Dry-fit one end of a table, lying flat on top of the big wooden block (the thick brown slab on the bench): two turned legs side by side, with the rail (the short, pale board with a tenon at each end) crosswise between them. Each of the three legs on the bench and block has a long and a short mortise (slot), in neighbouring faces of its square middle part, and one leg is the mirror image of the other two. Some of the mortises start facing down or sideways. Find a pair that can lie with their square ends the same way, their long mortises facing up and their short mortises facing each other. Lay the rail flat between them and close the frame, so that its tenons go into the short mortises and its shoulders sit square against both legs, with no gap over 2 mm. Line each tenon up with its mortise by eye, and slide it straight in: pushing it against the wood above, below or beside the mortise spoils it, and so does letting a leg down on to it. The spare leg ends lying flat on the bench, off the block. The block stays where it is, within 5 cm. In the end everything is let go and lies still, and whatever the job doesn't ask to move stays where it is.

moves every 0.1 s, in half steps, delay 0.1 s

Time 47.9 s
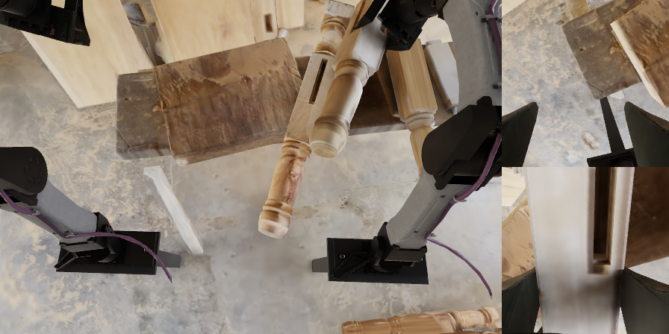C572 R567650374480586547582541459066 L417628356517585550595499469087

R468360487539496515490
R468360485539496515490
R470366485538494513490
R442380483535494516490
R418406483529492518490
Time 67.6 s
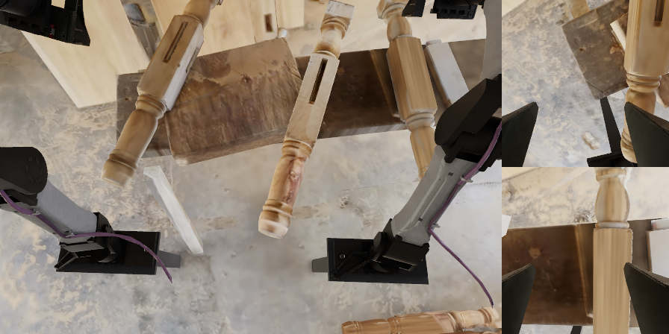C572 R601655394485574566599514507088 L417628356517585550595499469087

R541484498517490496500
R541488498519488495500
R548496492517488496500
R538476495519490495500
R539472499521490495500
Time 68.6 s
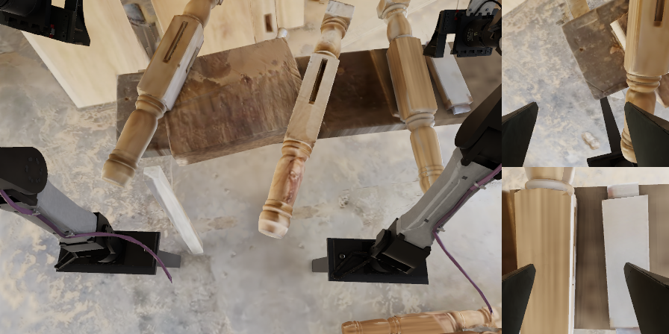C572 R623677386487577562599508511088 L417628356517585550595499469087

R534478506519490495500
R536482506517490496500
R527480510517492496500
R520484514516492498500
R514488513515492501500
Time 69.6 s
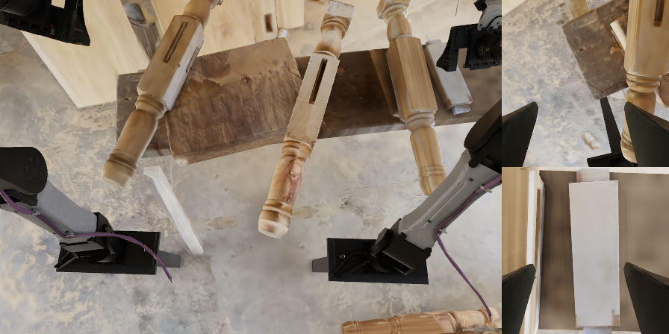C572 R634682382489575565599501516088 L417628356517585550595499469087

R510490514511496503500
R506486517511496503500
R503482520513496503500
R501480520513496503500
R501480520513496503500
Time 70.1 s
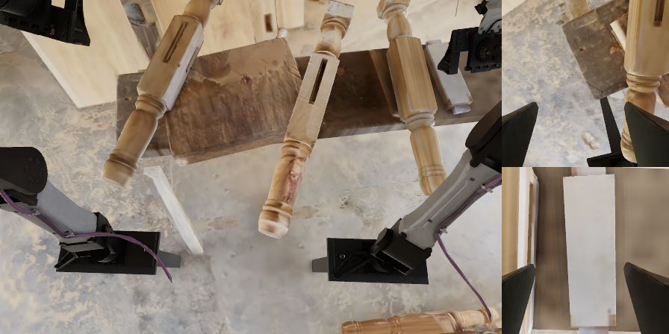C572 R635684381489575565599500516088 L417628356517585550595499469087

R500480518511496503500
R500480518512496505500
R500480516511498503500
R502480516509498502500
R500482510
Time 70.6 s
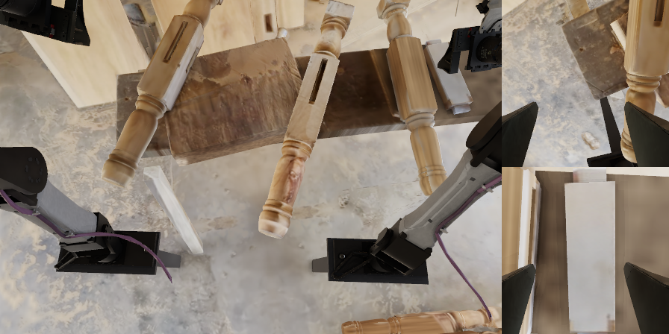C572 R635684383487573567598501518088 L417628356517585550595499469087

R502484508
R503488505
R503492503
hold
hold
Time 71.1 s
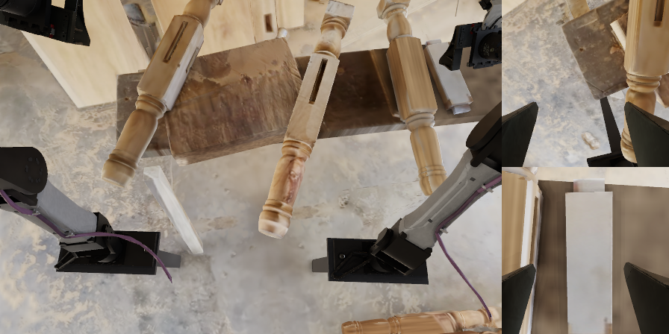C572 R635681384486571569598501519088 L417628356517585550595499469087

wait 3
R506522490
R512542481
R512562474
R505574468495498503500
R498558476496496501500
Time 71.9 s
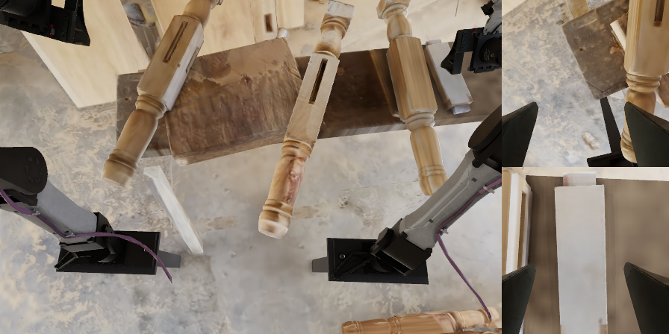C572 R638685383488571570599500516088 L417628356517585550595499469087

R492550485496494501500
R489546490498494500500
R490546492
R489542488496496501500
R489540490496496501500
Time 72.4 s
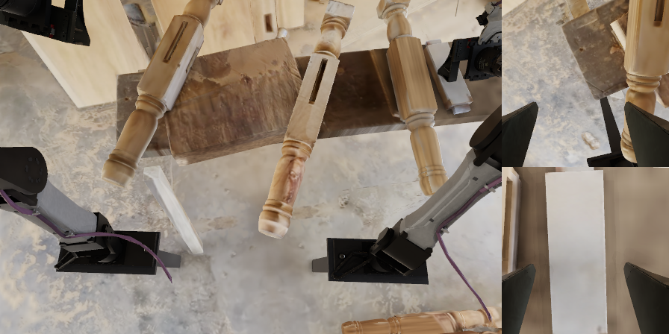C572 R639691382488570570599501516088 L417628356517585550595499469087

R492536492
R492538494
R492540492496496501500
R492540494496496501500
R490532492
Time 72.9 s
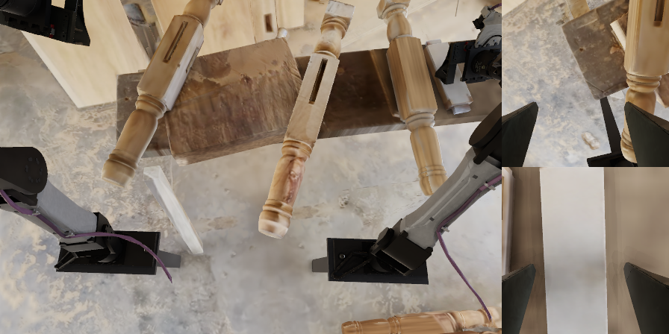C572 R639695382488571570599501516088 L417628356517585550595499469087

R490524492
R490518492
R490518492
R490518492
R490516492
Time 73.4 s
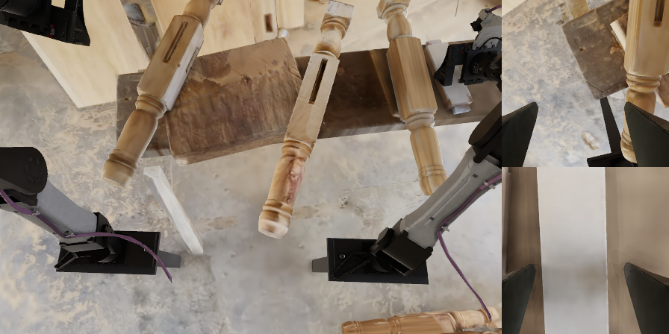C572 R639697382488571570599501516088 L417628356517585550595499469087

R493510496
R496504499
hold
hold
R500500498500500500460
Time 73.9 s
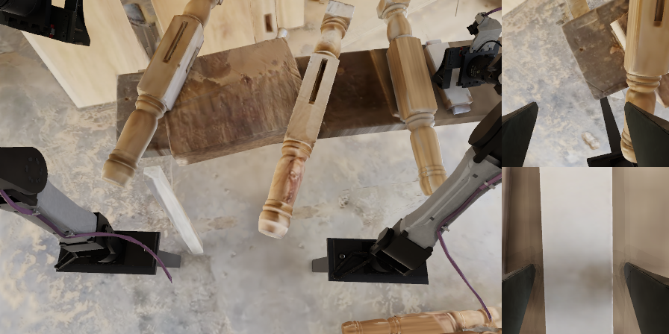C572 R639699381487571569598501518088 L417628356517585550595499469087

R500500500498500500460
R500498500500500500460
R500498500500500500460
R500498500500500500460
R500498500500500500460
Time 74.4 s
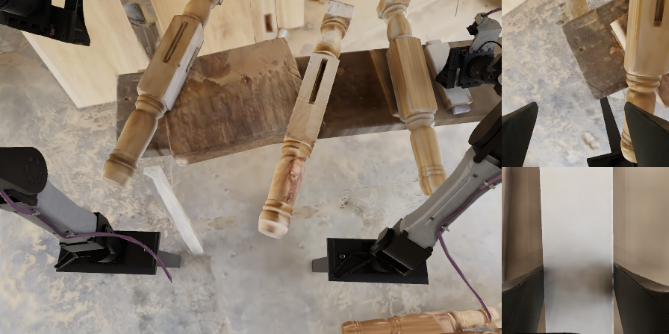C572 R639699381487571569598501518061 L417628356517585550595499469087

R500468500
R500438500
R503402503
R507370511507502496490
R503340522514498490490
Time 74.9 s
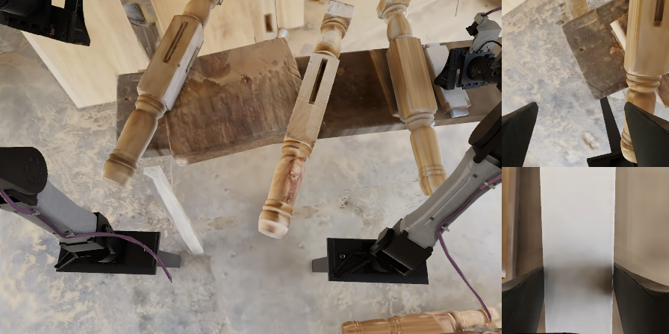C572 R636698378483576563598508518061 L417628356517585550595499469087

R510350531519498487490
R505334530523496484490
R502360526523498486490
R468350520521490487490
R434338518521480487490
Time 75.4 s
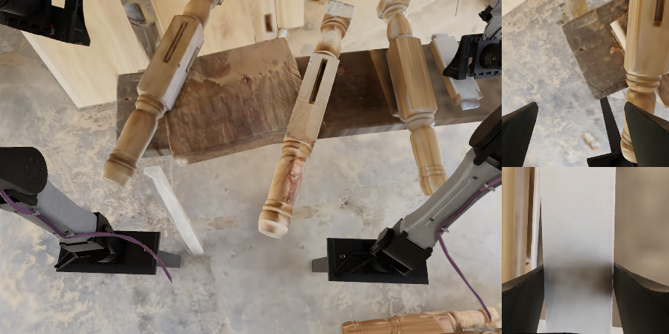C572 R636686377481577561598509518061 L417628356517585550595499469087

R441352521521482487490
R432342525527478485490
R419340516526476489490
R439362511522482490490
R425354514527478491490
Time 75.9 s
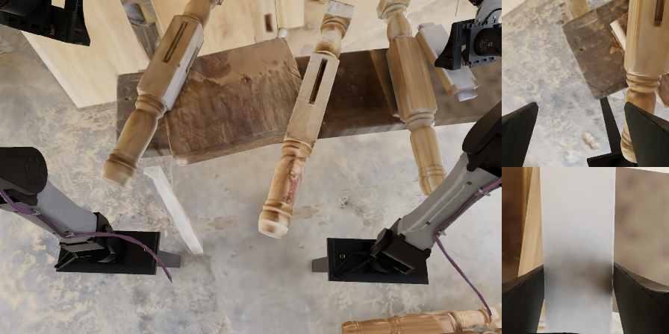C572 R622673377475577558595509530061 L417628356517585550595499469087

R412348509525474492490
R430366507523480492490
R429372513527480491490
R430382507525480494490
R421388499521480495490
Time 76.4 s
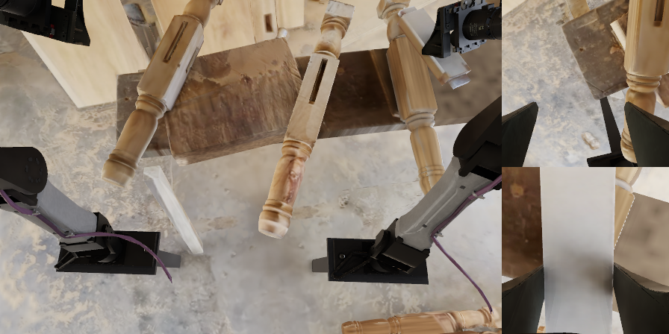C572 R609662377468576556591508541061 L417628356517585550595499469087

R437394503523482494490
R431398503523482494490
R423404498524480496490
R408408494522478497490
R426414493522482497490
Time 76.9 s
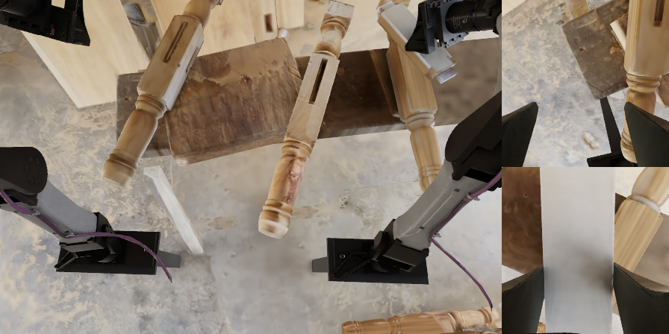C572 R594656377462576553585507552061 L417628356517585550595499469087

R425428487518482498490
R422442482514482499490
R409452481512480499490
R426452485513484501490
R429448487515484501490
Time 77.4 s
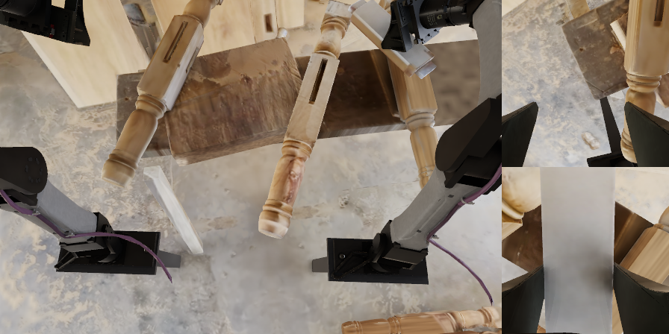C572 R580653376456575549578506562061 L417628356517585550595499469087

R427444487516482500490
R412444484516480500490
R427444487516484500490
R429444487516484500490
R427446487515484503490
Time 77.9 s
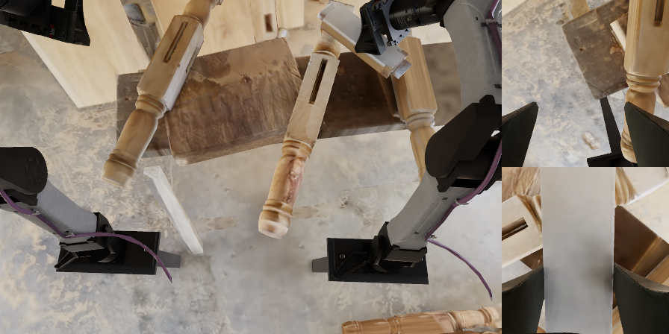C572 R563653373449575543569506572061 L417628356517585550595499469087

R416446485515482503490
R431446488515486503490
R431446488515486503490
R427446489515486503490
R413446490515484503490
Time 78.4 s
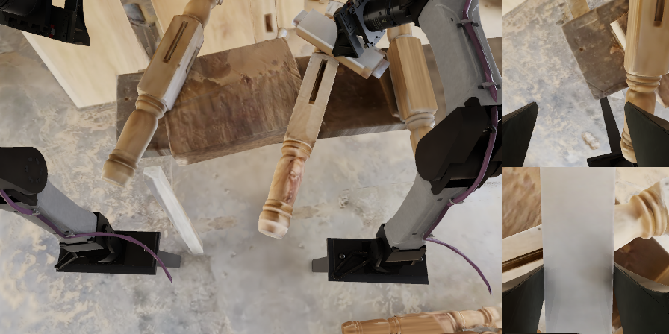C572 R550653371444575536560506580061 L417628356517585550595499469087

R431446494515488504490
R434446498515488504490
R429446503515488504490
R417448504515484504490
R429458503511488503490
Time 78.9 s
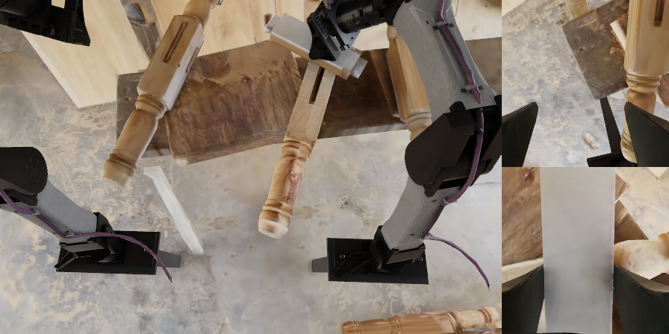C572 R535651368440574531550504587061 L417628356517585550595499469087

R430472499507488502490
R430476499507490502490
R415476498507488504490
R432472498507492504490
R435476502509494504490
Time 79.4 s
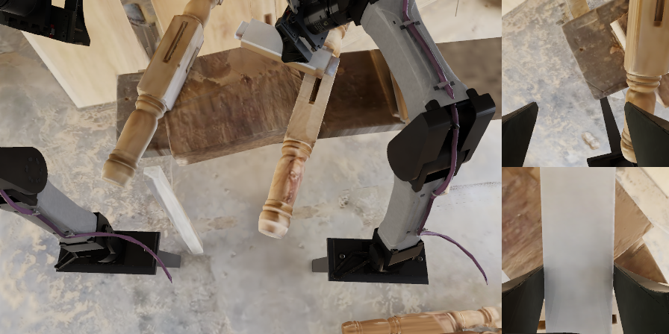C572 R521652367437574525540504591061 L417628356517585550595499469087

R439478505509496504490
R438480507511496503490
R441480504509496504490
R454476507510500506490
R464472511512502505490
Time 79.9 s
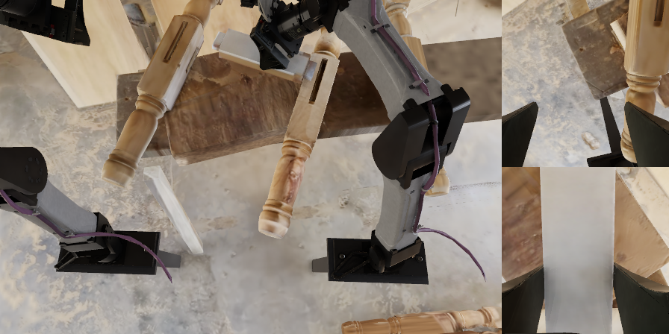C572 R509655364436574519534505594061 L417628356517585550595499469087

R469470510512502505490
R471474507509500504490
R471476507507500504490
R471476509507502504490
R471472509509502504490
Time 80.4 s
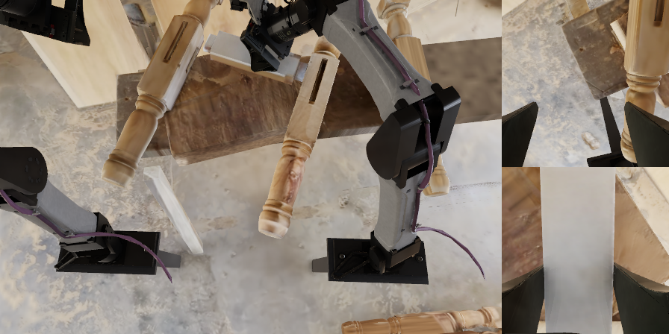C572 R504657364435574519532504595061 L417628356517585550595499469087

R471466509512502505490
R474462511512502505490
R482462511510502506490
R486464512510502506490
R488464511510502506490
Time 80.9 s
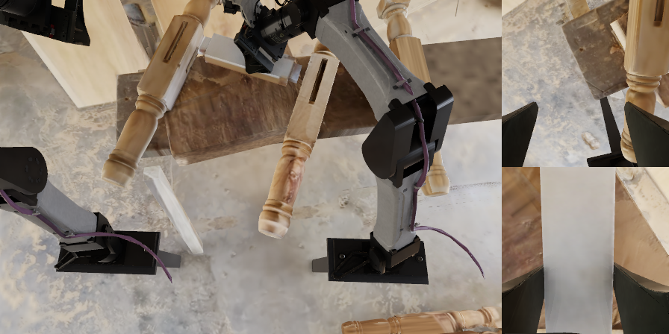C572 R501658364435574518531504595061 L417628356517585550595499469087

R490464511510502506490
R490462511510502506490
R490468509507502504490
R493476506507502502490
R496488501
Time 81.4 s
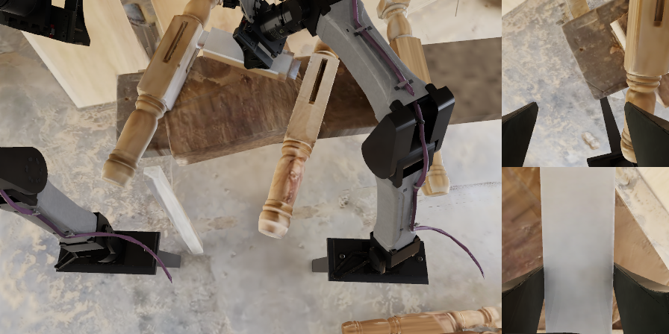C572 R501655365434572520532503595061 L417628356517585550595499469087

R500496500
R502496500
R502496500
R502496500
R501496498
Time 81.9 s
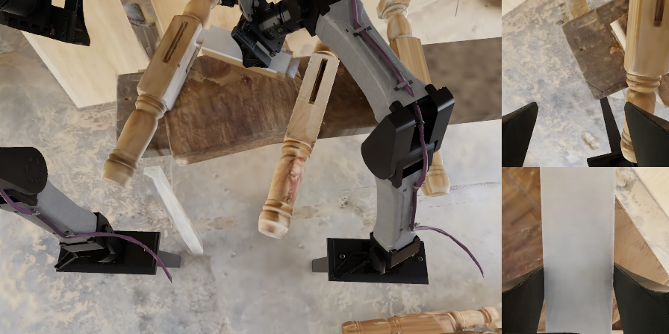C572 R500654366434572522532501595061 L417628356517585550595499469087

R501494498
R501496498
R501496498
R501496498
R501496498
R501510496500498498490
R501524494499496496490
R500542492499496494490
R502556489497496495490
R505560488497498495490
R506556490
R507550488
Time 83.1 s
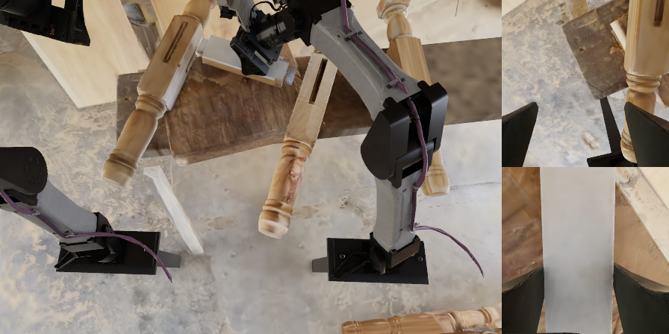C572 R499663366435573520532502595061 L417628356517585550595499469087

R507538488
R507524488
R504516491
R502514493
R502514493
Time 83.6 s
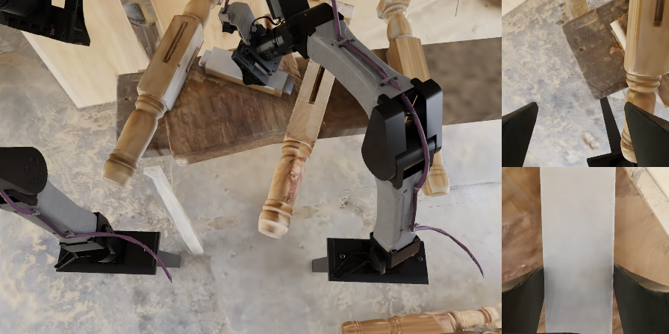C572 R500672365436574520532503595061 L417628356517585550595499469087

R504508493
R502508493
R502512493
R502518493
R504520491
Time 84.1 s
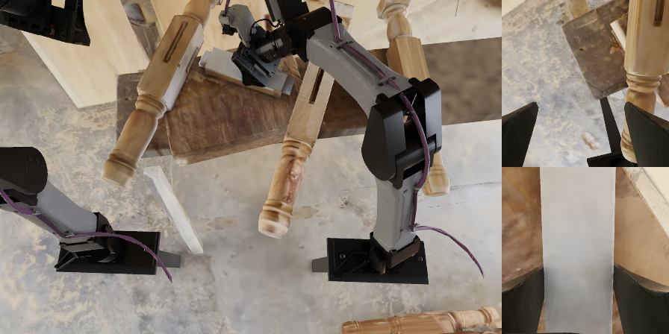C572 R500673366435573521532502595061 L417628356517585550595499469087

R502514491
R502510493
R502510493
R504510493
R504510493
R504510491
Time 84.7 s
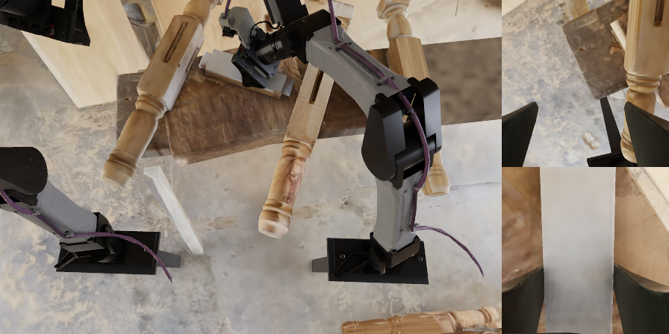C572 R500675365435573521532502595061 L417628356517585550595499469087

R502506493
R503502495
R503500495
R501500498
hold
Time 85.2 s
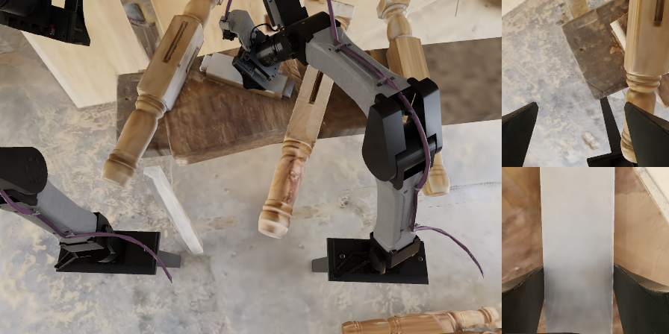C572 R500675365435574520531501595061 L417628356517585550595499469087

hold
R500500498500500500527 L507504502
R500500500500500500527 L512506505
R500502498500500500523 L516510508
R500506498 L523516511496500501500
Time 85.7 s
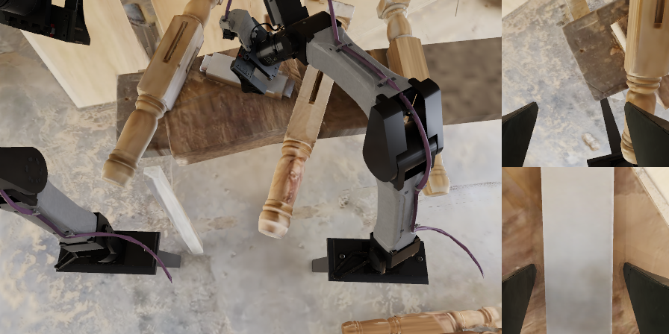C572 R500675365435573521531501595086 L418628357517585551595499469087

R500480498 L528518512
R500450500 L529522516
R500418502500502500500 L529528520494498501500
R496392515507504504500 L529534520490498502500
R497416515507506504500 L523532517490496502500
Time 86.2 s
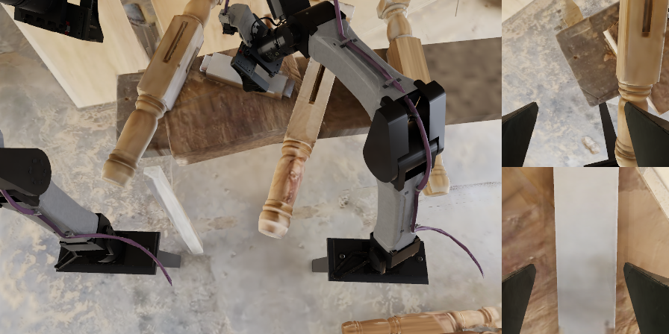C572 R501668363437575518531504595087 L424629359518584551594500467087

R508442508502520501500 L523530519492496502500
R525464500496536499500 L526526522495496503500
R536476495491548496500 L532528523495498503500
R543484490488554495500 L535532526495498503500
R545494491486558493500 L533528527495496503500
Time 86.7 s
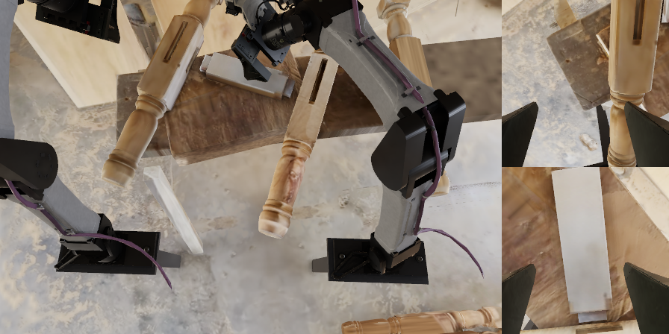C572 R504657362439574527544503590087 L430633362518586548594499466087

R546500493485560491500 L533528525495496503500
R546502493485560491500 L533526527
R548500492486560493500 L534518531
R549500490486562493500 L536516528499496502500
R551500490485562491500 L536516530
